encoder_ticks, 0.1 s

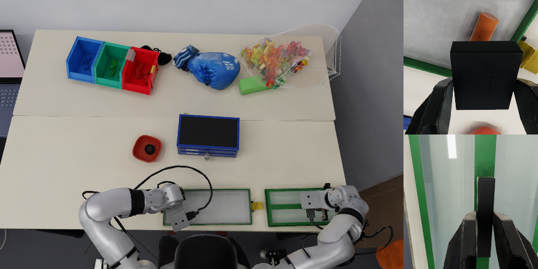R joints -81 -81 132 49 43 -45 55, 229 -351 36, 0 17 -99, 100 6 1, 12. L joints -110 60 -112 -32 -1 14 -61, 226 102 64, 11 5 -99, -40 92 0, 46. Camera 63 20 1018, 37 0 -93, 3 -100 2
1130,1129,3544,2602,2532,1532,2668,12,802,2731,778,1680,2041,2203,1350,46

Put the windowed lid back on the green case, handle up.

1130,1129,3544,2602,2532,1531,2668,0,842,2614,859,1650,1993,2398,1326,0
